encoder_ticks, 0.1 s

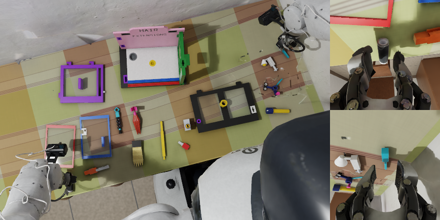R joints 19 -72 -82 -65 51 -11 46, 431 -346 41, -16 -7 -98, 39 -92 0, 36. L joints -52 -16 111 -94 -4 -9 -31, 141 566 38, -17 3 -99, -21 -98 0, 36. Camera 209 171 1185, 8 -1 -100, -25 -97 -1
2265,1226,1120,1311,2631,1922,2572,36,1458,1862,3308,977,2003,1945,1697,36

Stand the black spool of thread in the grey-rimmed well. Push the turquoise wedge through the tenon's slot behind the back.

2238,1220,1125,1341,2634,1914,2573,37,1523,1910,3218,1001,2038,1953,1667,36
